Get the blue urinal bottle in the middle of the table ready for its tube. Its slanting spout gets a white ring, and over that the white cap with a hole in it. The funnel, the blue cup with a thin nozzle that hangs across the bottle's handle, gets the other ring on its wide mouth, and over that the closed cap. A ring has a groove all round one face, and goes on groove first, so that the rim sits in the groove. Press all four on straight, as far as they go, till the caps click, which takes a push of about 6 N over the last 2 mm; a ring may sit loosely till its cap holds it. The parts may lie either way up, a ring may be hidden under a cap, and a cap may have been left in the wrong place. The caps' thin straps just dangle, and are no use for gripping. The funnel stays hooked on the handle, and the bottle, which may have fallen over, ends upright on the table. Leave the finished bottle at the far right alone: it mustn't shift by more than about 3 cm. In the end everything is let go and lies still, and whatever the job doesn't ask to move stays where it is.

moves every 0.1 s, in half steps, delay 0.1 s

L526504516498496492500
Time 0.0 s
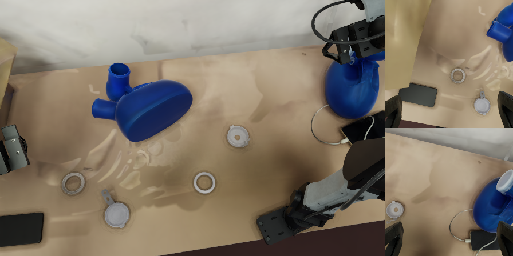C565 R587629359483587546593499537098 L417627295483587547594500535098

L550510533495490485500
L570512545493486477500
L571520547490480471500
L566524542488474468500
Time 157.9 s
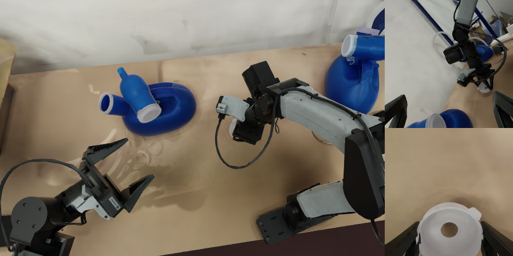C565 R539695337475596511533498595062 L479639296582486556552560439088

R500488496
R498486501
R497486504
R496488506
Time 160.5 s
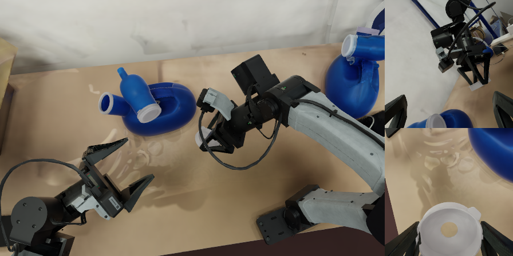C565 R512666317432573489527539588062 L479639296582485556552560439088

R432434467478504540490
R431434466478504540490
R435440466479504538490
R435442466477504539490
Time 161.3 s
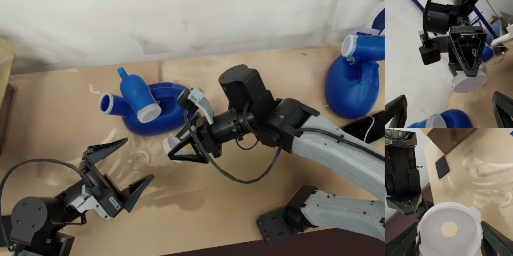C565 R494648305412543480513562577062 L479639296582485556552560439088

R464464491492504524490
R467466488493502522490
R471470492495504521490
R474474498496504518490
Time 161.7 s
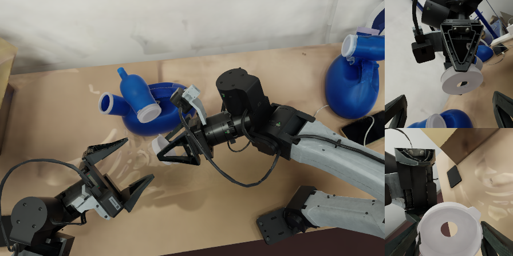C565 R489642302409534478507568573062 L479639296582485556552560439088

R478480500499504516490
R480484501500504513490
R481486503500506513490
R483488502500506513490
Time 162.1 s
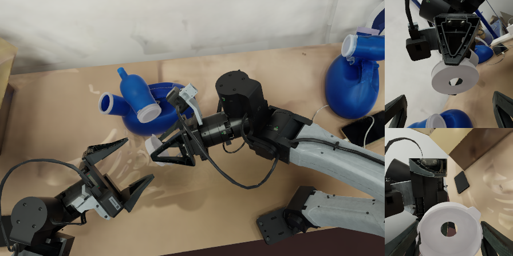C565 R486639300407528477504570571062 L479639296582485556552560439088

R484492504501506511490
R488492506503504510490
R491496509504504507490
R493500508504504507490
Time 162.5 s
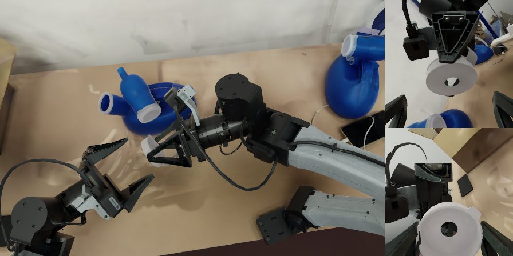C565 R484638300406525477502572570062 L479639296582485556552560439088

R495502507505504504490
R495504507505504504490
R496502506505502504490
R496502505
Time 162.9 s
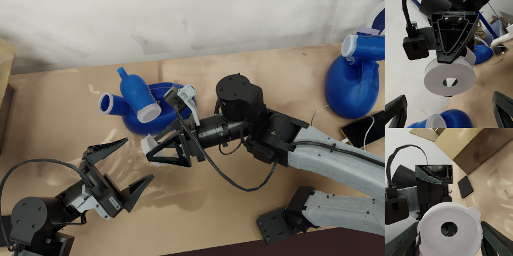C565 R484637300405523478501571570062 L479639296582485556552560439088

R497500504
hold
R498504501
R500506500
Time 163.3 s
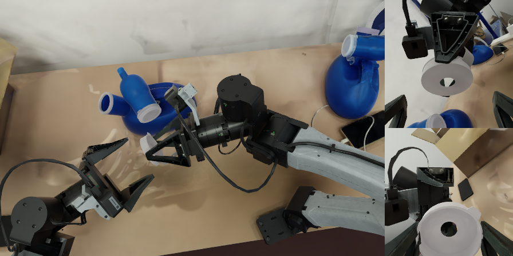C565 R484637300405522479500570571062 L479639296582485556552560439088

R500506500
hold
hold
hold
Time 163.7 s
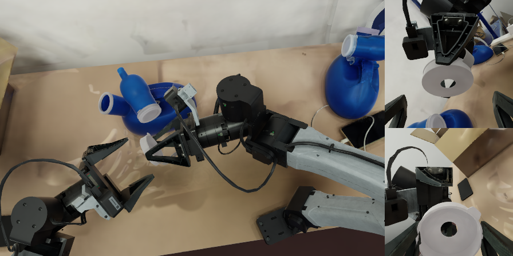C565 R484637300405522479500570571062 L479639296582485556552560439088

L506494504
L513490507
L520488512
L519494515
L513504516
L510506515496496500500
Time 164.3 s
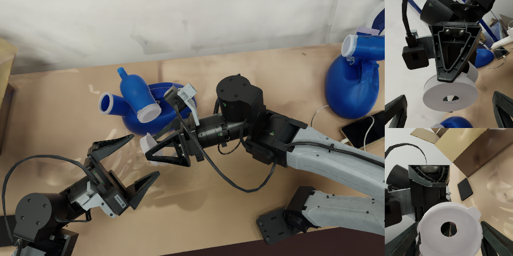C565 R484637300405522479500570571062 L483636297583484554551562440088

L510506515
L512504514
L507500514
L506500512
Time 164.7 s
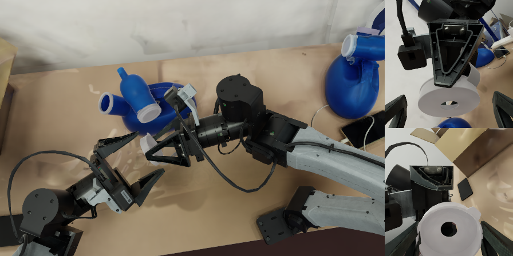C565 R484637300405522479500570571062 L485637298582484554551561440088

L508500512
L506502508
L504502507
L498504505
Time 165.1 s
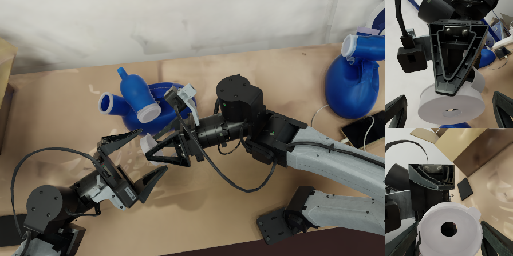C565 R484637300405522479501570571062 L486636299582484555552561440088

L500504504
L500506504
L499504503
L499504503
hold
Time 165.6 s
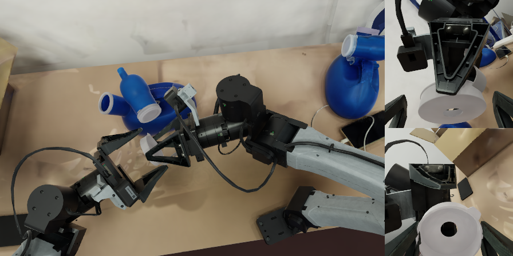C565 R484638300405522479501570571062 L486636300582484555552561440088

hold
hold
hold
L500500500500500500460
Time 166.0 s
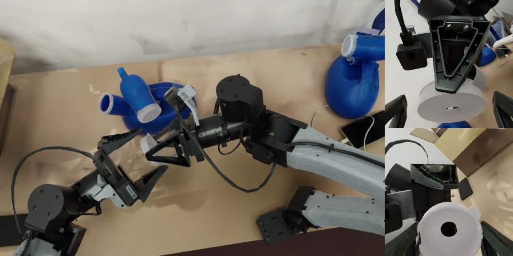C565 R484638300405522479501570571062 L486637300582485556552560440088

L500498500500500500460
L500498500500500500460
L498496501500500500460
L498496501500500500460
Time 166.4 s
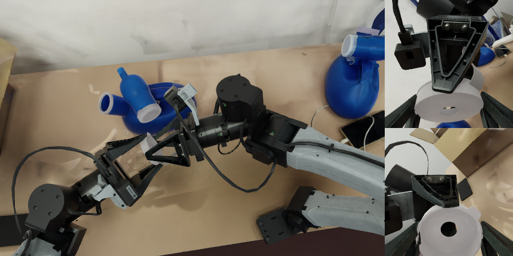C565 R484637301405522479501570571062 L486637300582485555552560439062

L498496501500500500460
hold
hold
hold
hold
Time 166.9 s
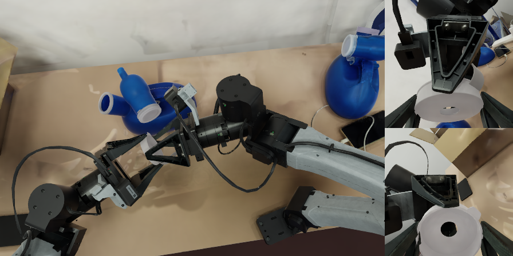C565 R484637301405522479501570571062 L486637300582486556552560439062

R500500500500500500523
R500500500500500500523
R500500500500500500520
L500502496
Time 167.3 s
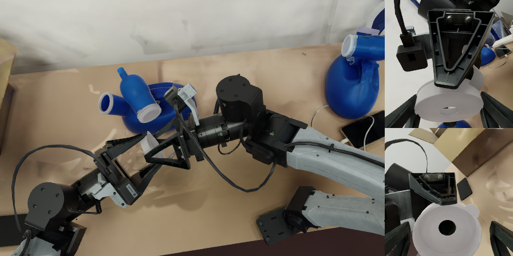C565 R484638301405523479502571571083 L486636300582485556552560439062

L500506496
L500506496
L500506496
L500506496
R524492508 L473512491496500506490
R550488515502500499500 L449518488495498512490
R555500537512492494500 L440524506486496525490
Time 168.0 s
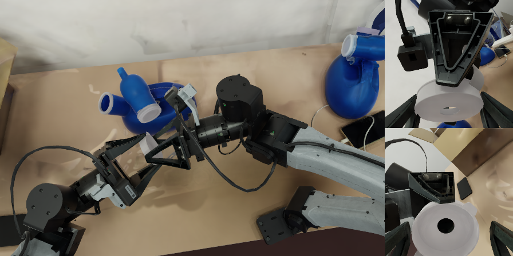C565 R485638301405523480502571570083 L484636300582486556552561440062

R549514552524484490500 L449532524479498538490
R526528561532474484500 L460544541470498547490
R513536561537468484500 L461550547466498549490
R510524533529472490500 L474556529470500538490
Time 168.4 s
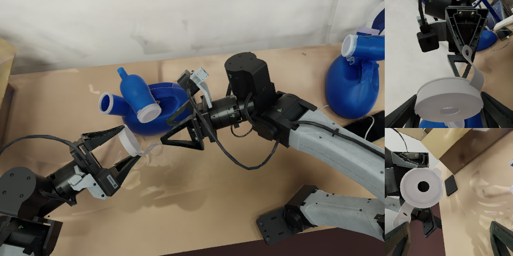C565 R491641313407532480505563577083 L474635304579500561545566440062

R512526532530472489494 L472562525466502540490
R513526538532472488494 L468566530463500541490
R508514538528476493500 L471550526470500533490
R511524544529476490500 L467548523471498535490
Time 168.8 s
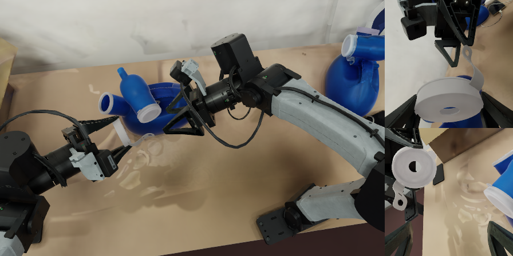C565 R490647322413542476501551586078 L470639311576522561534566434062

R515530546529476487500 L462556526469498540490
R510520542526480489500 L466546526474496533490
R511530548527480486494 L460546527473496536490
R513534552530478485494 L456550524471496540490
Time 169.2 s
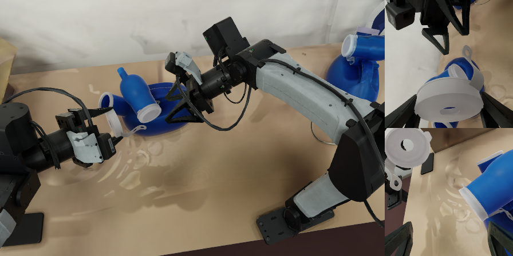C565 R491651330418550474494538592077 L465642316570540559525565428062

R512524546525484487500 L463540524476496532490
R515532551526482485500 L458542524473496536490
R516534554528480481500 L455546521471494540490
R511524548522484486500 L462536522474496533490
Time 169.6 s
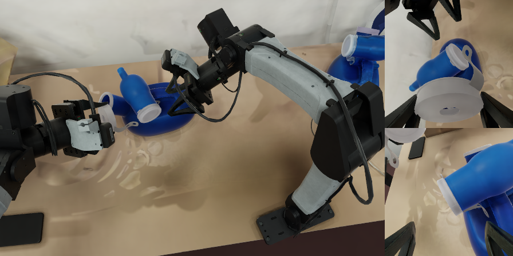C565 R491656338424559475488525596073 L460645321561556557516562423062

R514532554523484484495 L457540522473494536490
R517538556527482482495 L452546520469494540490
R514526549521484485500 L460538518474496533490
R515534555523484484500 L455542518473496536490
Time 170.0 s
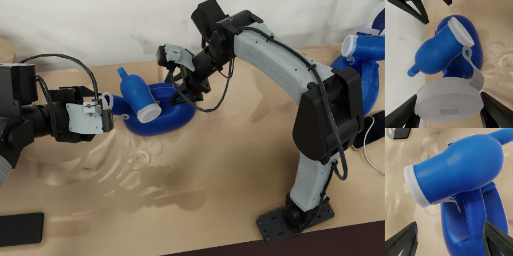C565 R490661348430568478481512597068 L454647328548570553508557418062

R516534554524484481500 L454544515470496538490
R516528548521486485500 L461536515473496531490
R516520528512490487500 L460538514473496534490
R516510510503494492500 L461540507472496532490
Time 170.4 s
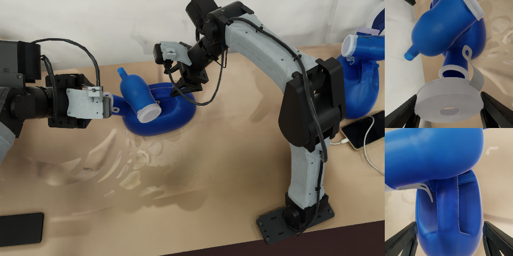C565 R490666356436575483474500597068 L448649333534580549502551414062

R513502503 L462536513472496532490
R512500501 L471534501476496523490
R509500500 L477536494477498521490
R509500500495502498500 L482532491478500518490
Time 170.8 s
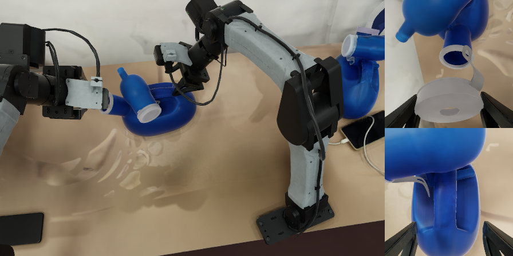C565 R491667357438577483472498596068 L443651337521587544498545411062

R507500501 L485526501480500519490
R506500499 L486528503481500516490
L487532497481500516490
L487530496480500514490
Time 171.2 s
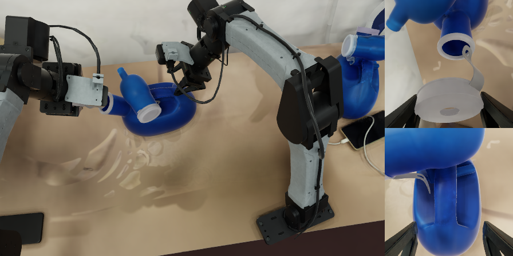C565 R492667357439577483472500596068 L440652339514590540496541409062

L487528497480500514490
L493526495483502511490
L497526490484502508490
L502526486487502505490
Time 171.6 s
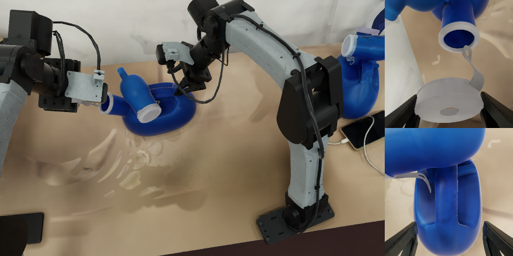C565 R493667357439577482472500596068 L438653341508592538495539408062

L503522489487502502490
L503522489489502501490
L503522489489502501490
L505520493489502501490
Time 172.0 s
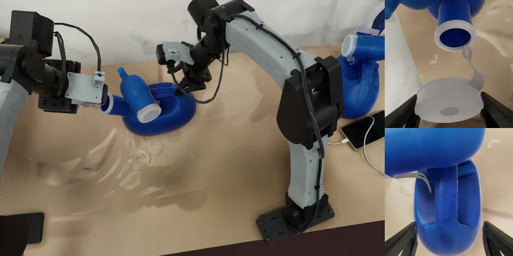C565 R493667357439577482472500596068 L438654340507593536494537407062

L504516494492502502490
L503508496
hold
L499496498
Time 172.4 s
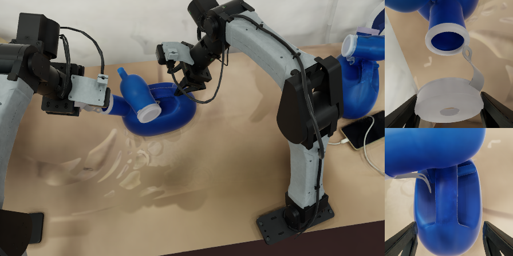C565 R493667357439577482472500596068 L438656339507594532493533406062

L500496500
L498496501
L500496500
L500496500
L500496500
L498496501
L500496500
L500496500
R491516496 L516514505
R486526494 L527528509
R482536491 L536538509
R484536490 L530530510
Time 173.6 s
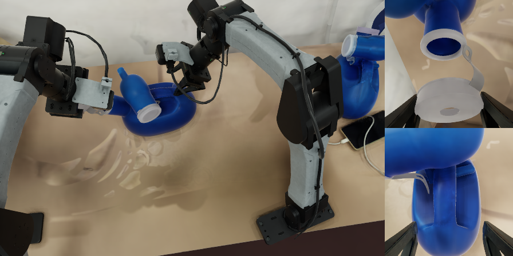C565 R492668358438577483473499596068 L441659339507595530491531405062

R480534488 L514514511505496497490
R481536489 L503504510505496497490
R483538488 L499498507504496498490
R486536489 L498494505504496498490
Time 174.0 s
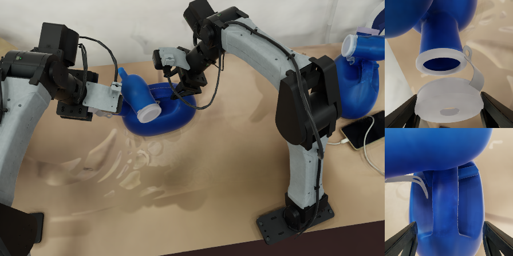C565 R490671357438576483472499596068 L444663340507595531490531406062

R491528491 L499494503
R492526493 L499494503
R491528491 L498494501
R490530489 L497496499
